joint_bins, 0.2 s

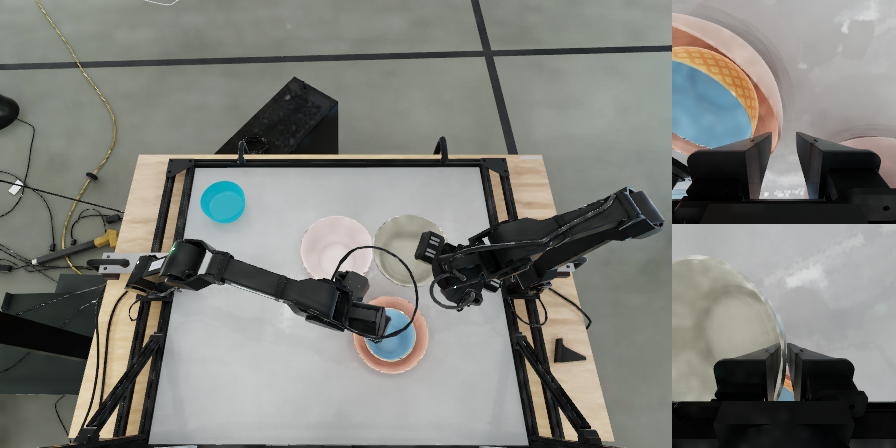R joints 17 70 63 -74 21 -55, 2 -231 181, 30 24 -92, -30 -90 -33, 4. L joints -14 131 109 -52 -18 -73, -79 -45 75, 23 -34 -91, 51 84 -18, 22. Camera -284 -2 1008, 42 0 -91, 0 -100 -1

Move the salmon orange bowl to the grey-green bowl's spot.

128 128 128 128 128 128 0 128 131 123 136 128 128 66
